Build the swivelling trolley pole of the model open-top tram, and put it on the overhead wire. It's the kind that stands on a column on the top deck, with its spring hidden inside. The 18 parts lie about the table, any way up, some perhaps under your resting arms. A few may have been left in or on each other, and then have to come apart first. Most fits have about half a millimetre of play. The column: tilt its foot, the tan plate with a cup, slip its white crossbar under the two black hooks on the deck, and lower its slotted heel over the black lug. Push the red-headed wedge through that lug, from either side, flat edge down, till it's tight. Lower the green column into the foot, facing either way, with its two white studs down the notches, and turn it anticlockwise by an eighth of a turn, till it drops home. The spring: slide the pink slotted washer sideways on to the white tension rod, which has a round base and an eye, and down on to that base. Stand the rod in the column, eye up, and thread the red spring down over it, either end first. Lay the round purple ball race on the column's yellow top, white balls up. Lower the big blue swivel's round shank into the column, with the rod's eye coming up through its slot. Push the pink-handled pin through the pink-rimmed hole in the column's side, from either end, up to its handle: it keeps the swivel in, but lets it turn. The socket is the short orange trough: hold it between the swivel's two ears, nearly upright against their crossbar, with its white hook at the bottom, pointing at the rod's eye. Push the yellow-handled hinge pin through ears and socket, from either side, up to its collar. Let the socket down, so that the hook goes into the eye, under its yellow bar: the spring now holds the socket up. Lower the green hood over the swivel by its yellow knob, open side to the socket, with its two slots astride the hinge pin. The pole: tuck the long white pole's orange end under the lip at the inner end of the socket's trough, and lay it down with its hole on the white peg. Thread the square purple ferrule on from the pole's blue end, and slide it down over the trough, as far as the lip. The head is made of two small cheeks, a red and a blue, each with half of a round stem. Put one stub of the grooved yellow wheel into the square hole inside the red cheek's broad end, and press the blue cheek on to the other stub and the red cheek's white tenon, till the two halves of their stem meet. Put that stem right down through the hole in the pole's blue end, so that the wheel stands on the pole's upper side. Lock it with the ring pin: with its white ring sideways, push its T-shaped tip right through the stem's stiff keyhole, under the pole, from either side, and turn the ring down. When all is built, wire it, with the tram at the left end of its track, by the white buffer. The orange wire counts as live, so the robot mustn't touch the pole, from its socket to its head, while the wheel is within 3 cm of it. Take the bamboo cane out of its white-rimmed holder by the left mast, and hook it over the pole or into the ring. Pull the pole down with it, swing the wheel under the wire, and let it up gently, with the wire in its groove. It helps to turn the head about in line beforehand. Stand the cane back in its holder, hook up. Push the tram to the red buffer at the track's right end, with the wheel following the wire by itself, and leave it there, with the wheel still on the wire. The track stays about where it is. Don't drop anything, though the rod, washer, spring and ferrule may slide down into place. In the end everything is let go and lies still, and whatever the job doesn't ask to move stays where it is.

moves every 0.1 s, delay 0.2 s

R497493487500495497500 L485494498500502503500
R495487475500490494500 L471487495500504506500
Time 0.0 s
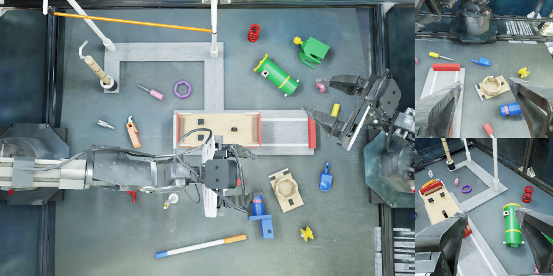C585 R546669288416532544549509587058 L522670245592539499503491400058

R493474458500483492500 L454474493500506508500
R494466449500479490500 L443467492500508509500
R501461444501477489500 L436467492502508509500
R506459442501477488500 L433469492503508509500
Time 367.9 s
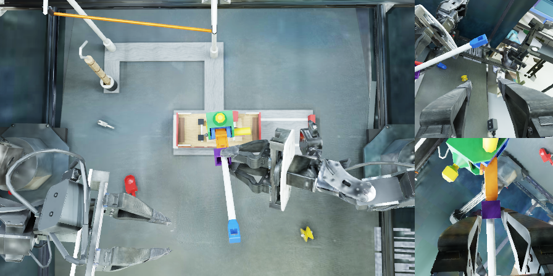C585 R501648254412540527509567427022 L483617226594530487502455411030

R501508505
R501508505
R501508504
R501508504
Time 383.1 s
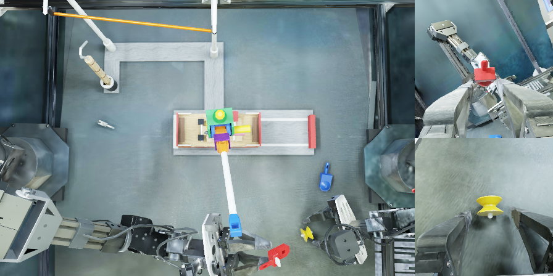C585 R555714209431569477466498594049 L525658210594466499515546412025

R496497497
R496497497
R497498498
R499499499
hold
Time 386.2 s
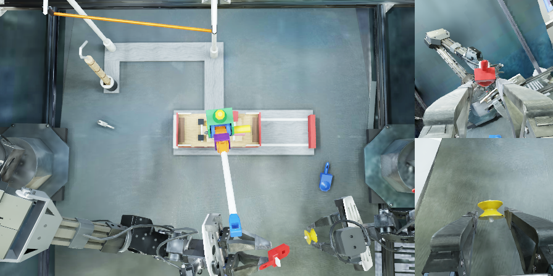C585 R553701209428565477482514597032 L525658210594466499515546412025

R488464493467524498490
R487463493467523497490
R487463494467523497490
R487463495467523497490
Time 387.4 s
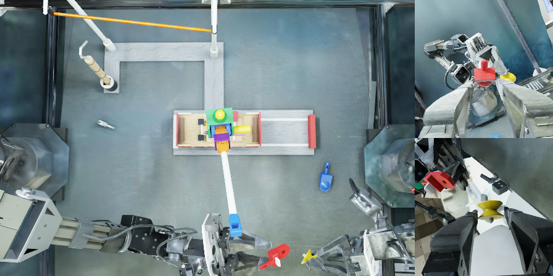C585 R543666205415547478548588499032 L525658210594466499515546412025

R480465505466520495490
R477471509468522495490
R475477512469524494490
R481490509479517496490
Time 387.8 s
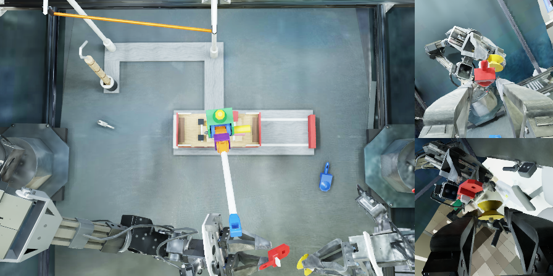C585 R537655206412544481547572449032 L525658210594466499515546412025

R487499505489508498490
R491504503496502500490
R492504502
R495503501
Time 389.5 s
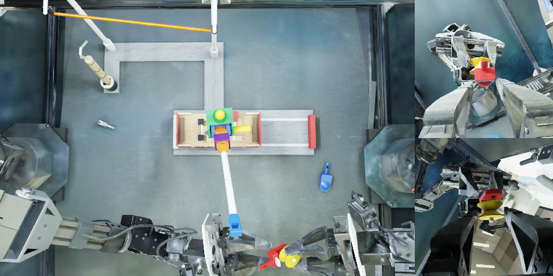C585 R530654210411544488537554425032 L525658210594466499515546412025

R502493490
R500494492
R498497495
R497498498
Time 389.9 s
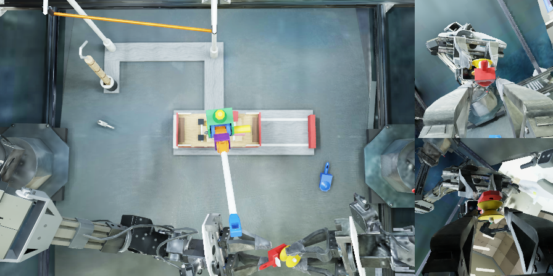C585 R530654209411545491536556425032 L525658210594466499515546412025

R497500500
R497499500
hold
hold
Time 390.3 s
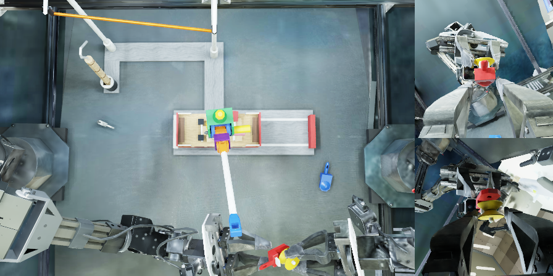C585 R530654208411544490536555425032 L525658210594466499515546412025

hold
hold
hold
hold
R501498500499502500490
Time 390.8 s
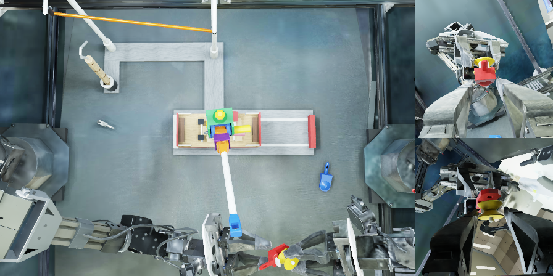C585 R530654208411544489536555424032 L525658210594466499515546412025

R503496499
R504494499498502499490
R504492497
R502494497
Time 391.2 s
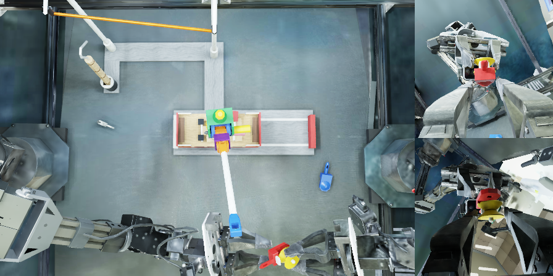C585 R530654209411544491535554423032 L525658211594466499516545412025

R500494497
R499496498
R498499499
hold
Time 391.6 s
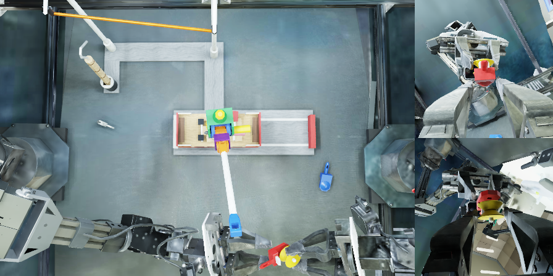C585 R530655209411546492535553423032 L525658211594466499515546412025

hold
hold
hold
hold
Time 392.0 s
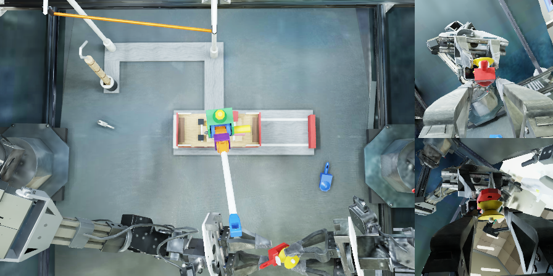C585 R530654209411545491534553422032 L525658211594466499516546412025

hold
R503498499499501500490
R504496499498502500490
R505494497498502500490
R506493497497501501490
R503494496
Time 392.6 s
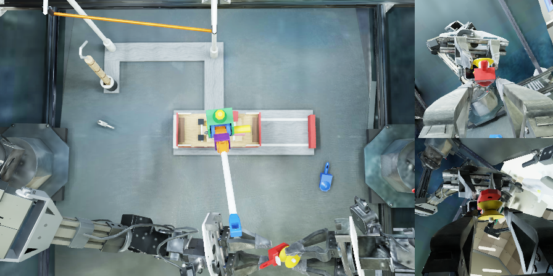C585 R530654209411545492533552421032 L525658210594466499516546412025

R500497498
R499501500
R498503501
R498502501
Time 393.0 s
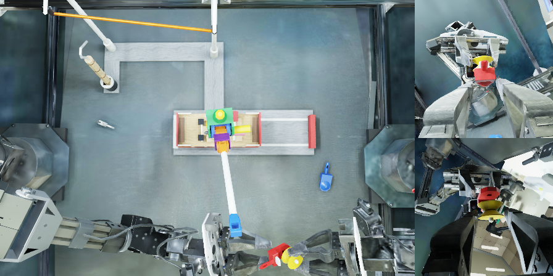C585 R531654209411544492532551420032 L525658210594466499515546412025

R498500501
hold
hold
hold
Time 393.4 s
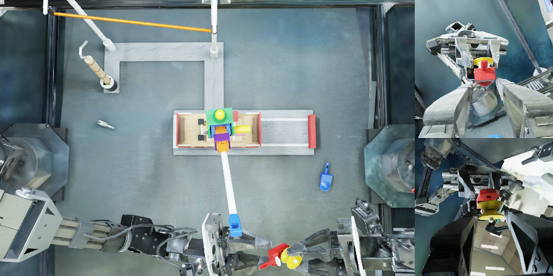C585 R531654209411544491533550420032 L525658210594466499515546412025

R499500501501500499490
R498500501501498499490
R498500501
R498500501
R499501501
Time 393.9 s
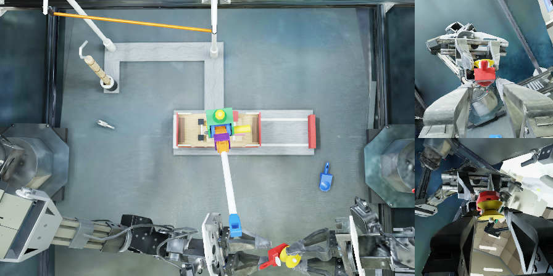C585 R530655209411545491534551421032 L525658210594466499515546412025

R499502501
R499503501
R498503501
R498503502
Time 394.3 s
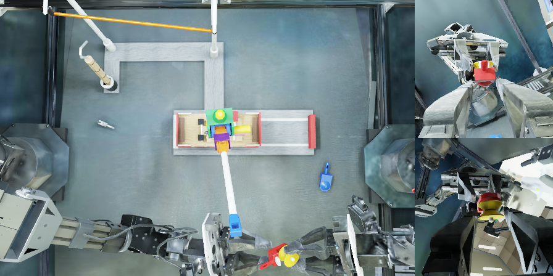C585 R530655210411545490534551421032 L525658210594466499515546412025

R499503502
R499503502
R498503502
R499503501
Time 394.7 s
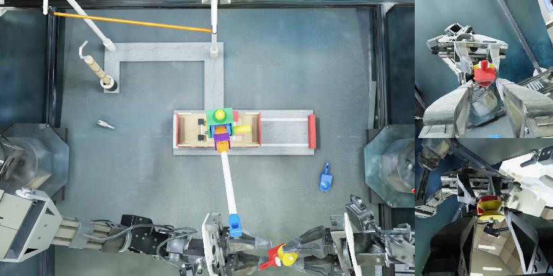C585 R529656210411545490535551421032 L525658210594466499515546412025

R499502502
R499502502
R499502502
R499502503
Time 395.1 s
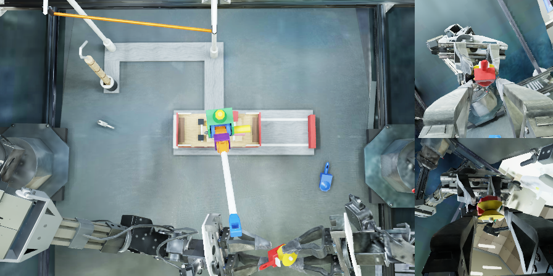C585 R529656210411544489535550421032 L525658210594466499515545412025

R500500500
R500500500
R501500500
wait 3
L499498499
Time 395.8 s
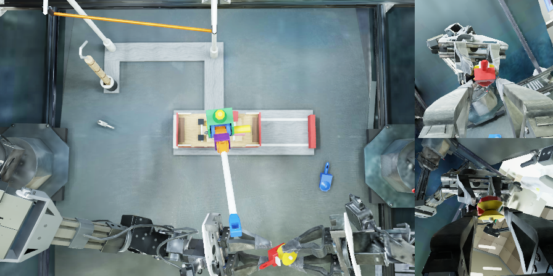C585 R529656210411544490534551421032 L525658210594466499515545412025

R501499498
R501499498
L500498499
R500499499499499500514
R500499498499499500512 L500498499
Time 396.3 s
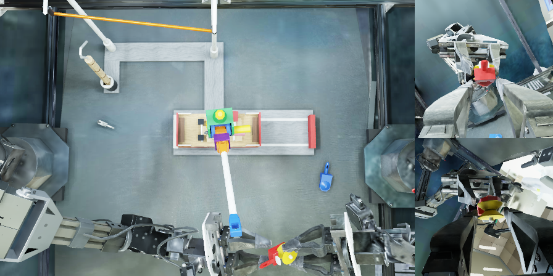C585 R529657210411545490534551421032 L525659211594466499515546412025

R500500498500499500510 L500498499
hold
hold
R499498500
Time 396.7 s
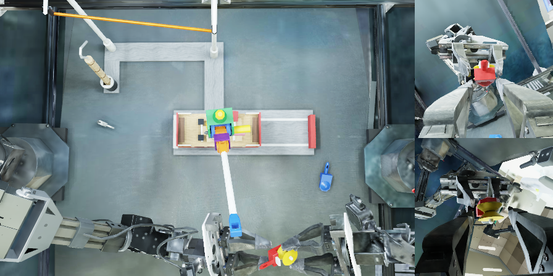C585 R529657210411545490535550421042 L525658210594466498515546412025

R505496501
R510494502
R514493501
R514495500
R513497500
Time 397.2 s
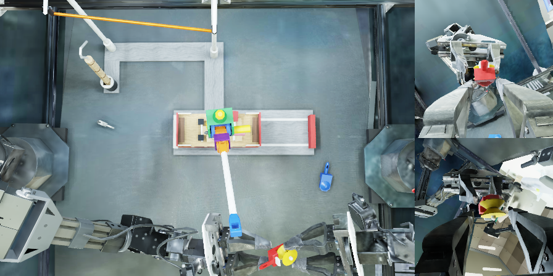C585 R531655210411545490534551421042 L525658210594466499515546412025

R509500501
R508500501
R509501500
R510500500
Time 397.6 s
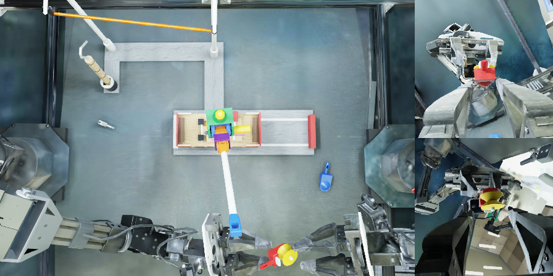C585 R534653211411544490534551421042 L525658210594466499515545412025

R511500500
R508501500
R505502499
R503504500
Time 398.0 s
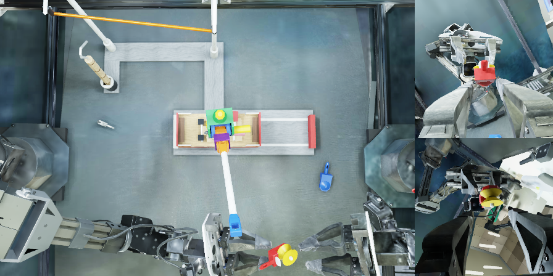C585 R536652211411544490534551421042 L525658210594466499515545412025

R503504499
R503504499
R503503499
R502503499
hold
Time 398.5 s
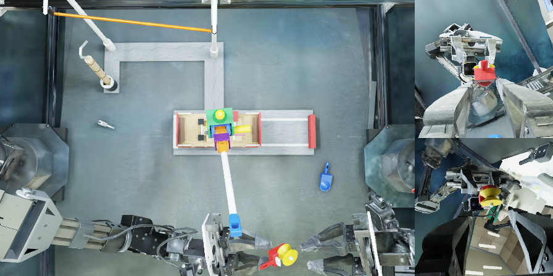C585 R537652211411544490534551421042 L525658210594466499515545412025

hold
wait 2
R502493496500492506500
R504485491500484511500
R509477487503476518500
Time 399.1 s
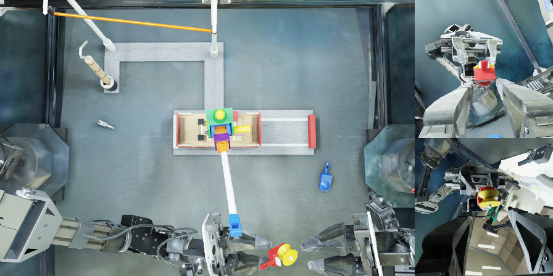C585 R537653210411544488536551422042 L525658210594466499515545412025

R512474486506471522500
R520474485512468523500 L501500499493506499490
R525475486516468523500 L502501499485513498490
R531477488520470522500 L504502499477520499490
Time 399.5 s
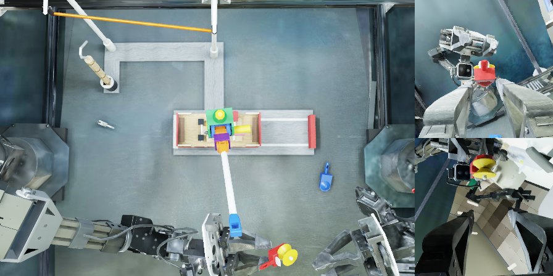C585 R541645205411526462546563437042 L525658210594466498514544411025

R534479490522472521500 L505505503473524500490
R539484494530473520500 L504510504472527503490
R541484498533475519500 L503513503472528505490
R542481506534478517500 L501514501473528507490
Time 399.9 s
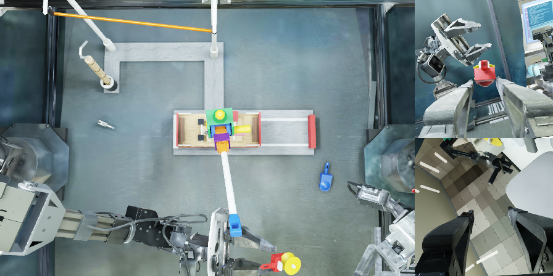C585 R552637200425516435544585471042 L526656208591461486491514401025

R545482511535480515500 L500516500474529509490
R544483517533484511500 L499515500474529511490
R541484520529487507500 L498514501475529513490
R507504508512496506500 L498512502478526513490
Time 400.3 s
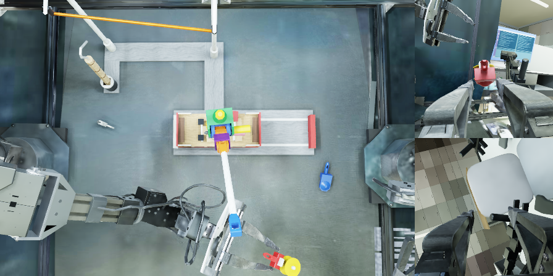C585 R568633202441533426528594519042 L526657208585459469457476413025

R473523496496504505500 L498511502481523512490
R454539490485511502500 L499510502490514508490
R449547492482516498500 L500509502497506503490
R451553502483522493500 L500507501
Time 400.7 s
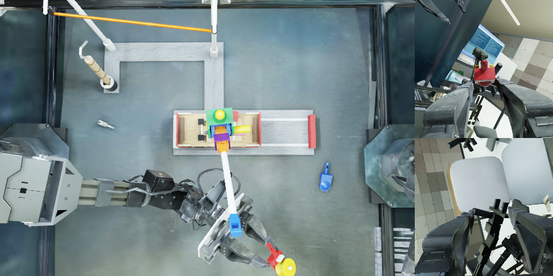C585 R569636204442537428519593533042 L525658208579459455439447441025

R454556510485527489500 L501506502
R461559520491531485500 L502507504
R467562526496533482500 L502507503
R476545523500527486500 L502506504
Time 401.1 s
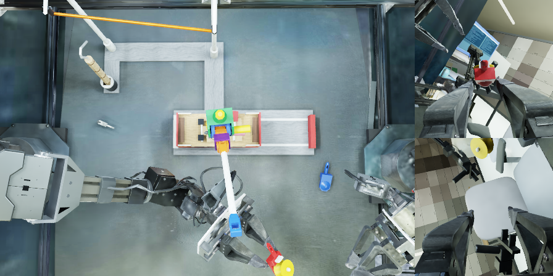C585 R555651204429528436527596512042 L525659207578459452437446444025

R488536520505521486500 L501503503
R496526515504514488500 L500501502
R497538520506520481500
R500544525511524476500
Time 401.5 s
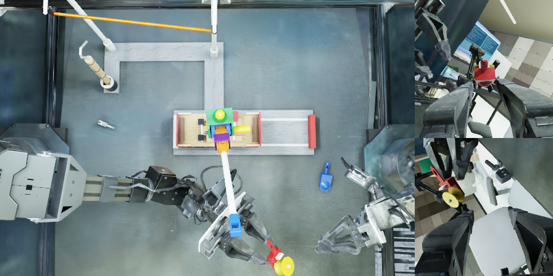C585 R547668212417541462544590501042 L525660208578460452438445444025

R505545528516526473500
R513540528518523471500
R519536527519522469500
R524531524520519468500
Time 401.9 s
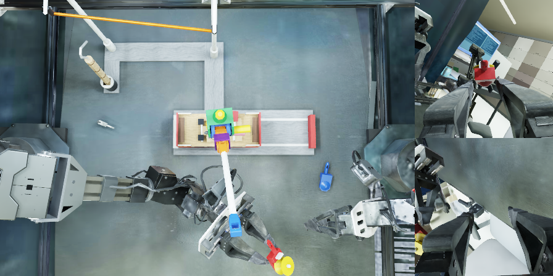C585 R549683222426567492567574498042 L525660208578460452438445444025

R528528522521517468500
R530524519520515467500
R531522518520514466500
R527520517519513465500
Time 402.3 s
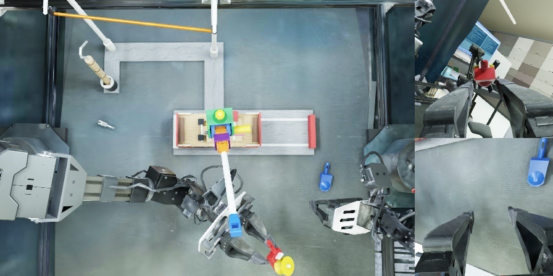C585 R558695231458587526590544497042 L525660208578460452438445444025

R524518517519513465500
R515518516513510477500
R508519515506507488500
R502512509502503496500
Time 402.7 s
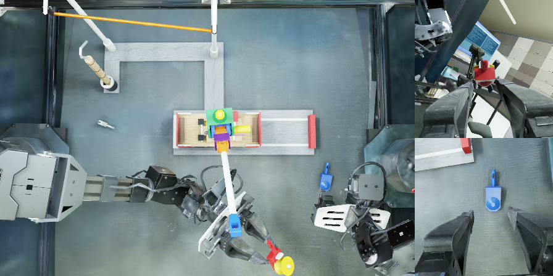C585 R568702237500586550600505492042 L525660208578460452438445444025

R501506506501502498500
R502502504
R502501503
R502501503
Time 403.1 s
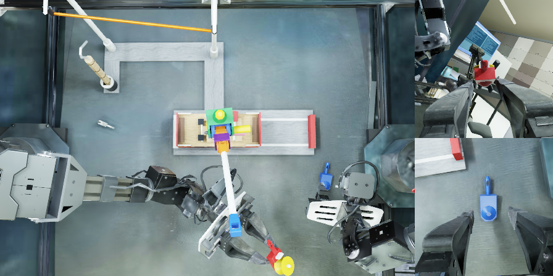C585 R569706239507585553599499489042 L525660208578460452438445444025

R501500503
R501500502
R501500502
R501500502
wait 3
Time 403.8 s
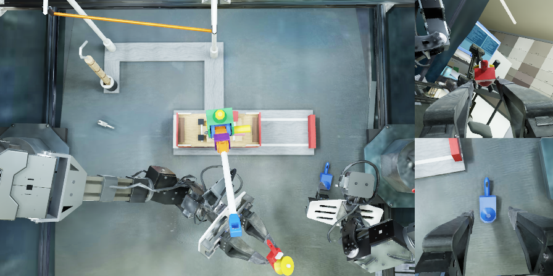C585 R569706239508584553599498488042 L525660208578460452438445444025

hold
R500506502500501501500
R499512503
R499516504
R498515503
R498511503
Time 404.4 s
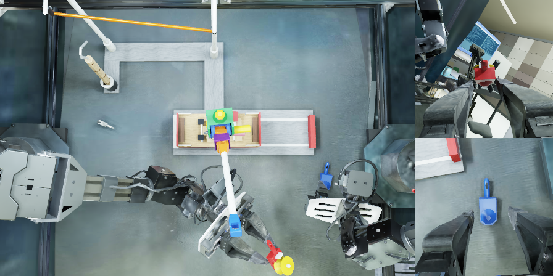C585 R569707240508584553599499487042 L525660208578460452438445444025

R499509503
R500508503
R500507503
R500507504
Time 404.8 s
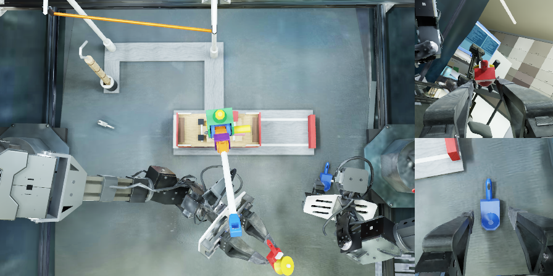C585 R569712242508584553599499487042 L525660208578460452438445444025

R500508504
R500507504
R501505502
R501503501
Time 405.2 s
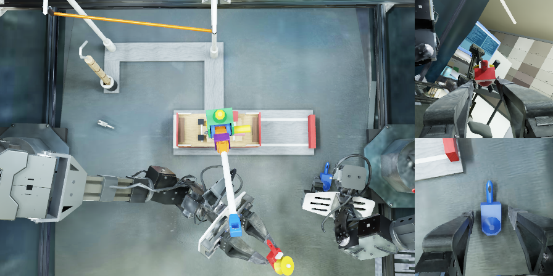C585 R569714243508584553599499487042 L525660208578460452438445444025

hold
hold
hold
R499500500499501501460
R500500501499501500460
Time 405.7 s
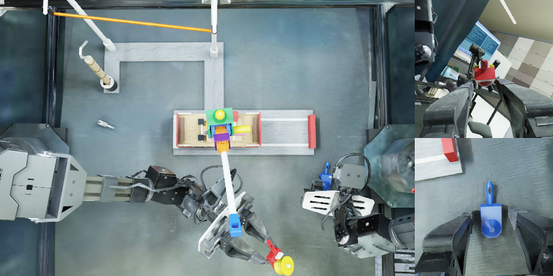C585 R569715243508584553599499487042 L525660208578460452438445444025

R500500500500500500472
R500499499499500500476
R499499500499500500476
R499499499499500500476
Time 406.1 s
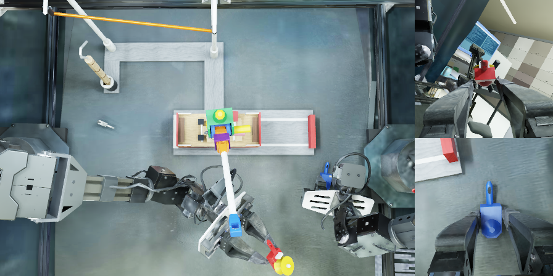C585 R569715243508584553599499487025 L525660208578460452438445444025

hold
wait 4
R500493500
R500486500
R500478500
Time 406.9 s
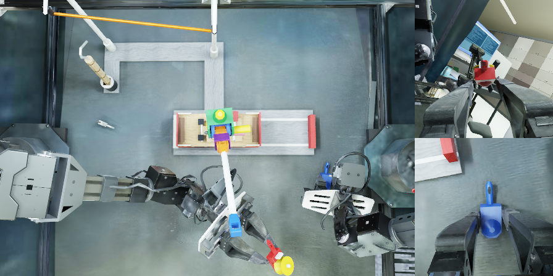C585 R569715243508585552599499486025 L525660208578460452438445444025

R499473499
R491458494500492502490
R485445489499484503490
R474439480496479508490
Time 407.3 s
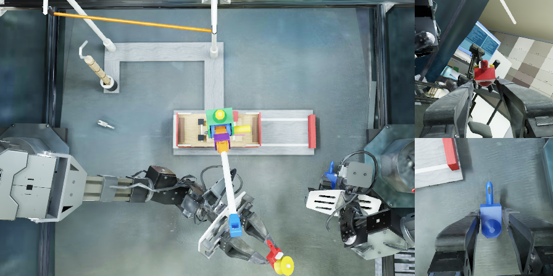C585 R569707244508585553599498488025 L525660208578460452438445444025

R466440473493479512490
R461442468491479516490
R459442466490479518490
R459441464490479519490
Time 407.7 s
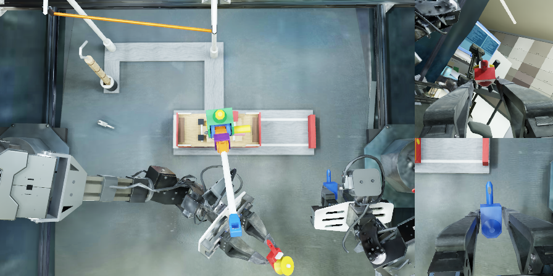C585 R561688238489587547599507510026 L525660208578460452438445444025

R459441464491480520490
R459440462491480521490
R460439462492479522490
R460441459495477522490
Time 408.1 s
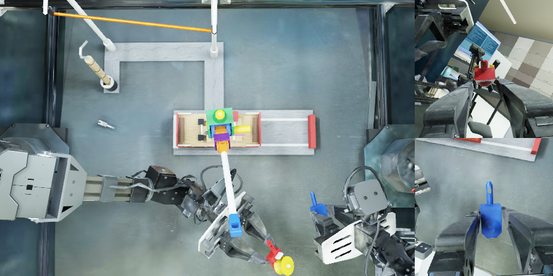C585 R548670227462587532591528531026 L525660208578460452438445444025

R460444458497475521490
R470466469501480515490
R478487481503487508490
R485500488503493504490
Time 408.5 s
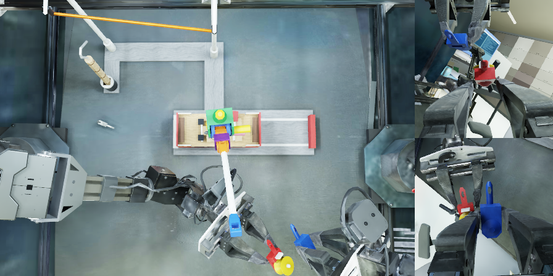C585 R536653216437577514571549551026 L525660208578460452438445444025

R488503491501497502490
R491501494
R493500496
R494498497
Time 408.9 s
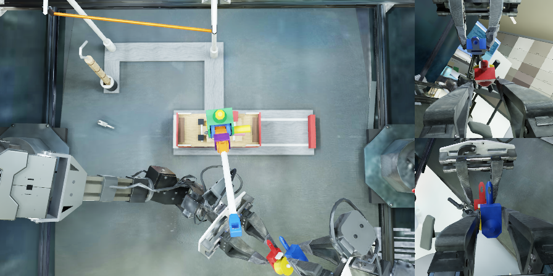C585 R532653212434574510565550558026 L525660208578460452438445444025

R495498497
R495497498
R495497498
R496498498
R497497497
R498497499
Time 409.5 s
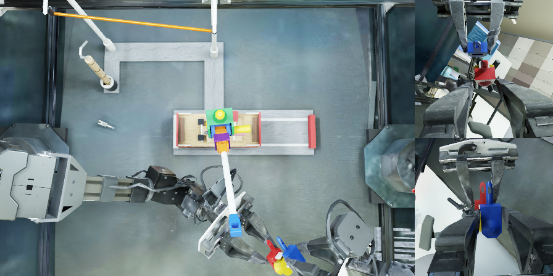C585 R531653212434574510564550558026 L525660208578460452438445444025

R499498499
hold
hold
hold
